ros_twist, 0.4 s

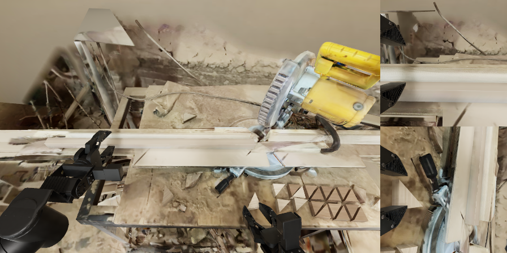R 395 -60 100, 65 50 -57, 61 -79 0, 49. L 354 503 186, 85 33 -40, -36 -18 -92, 61. Camera 131 48 749, 57 29 -77, 45 -89 0

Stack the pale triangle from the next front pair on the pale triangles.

right_twist: {linear: {x: -0.055, y: 0.133, z: 0.010}, angular: {x: 0.01, y: 0.00, z: 0.27}}
right_gripper: {position: 0.035}
left_twist: {linear: {x: 0.000, y: 0.000, z: 0.000}, angular: {x: 0.00, y: 0.00, z: 0.00}}
left_gripper: {position: 0.062}
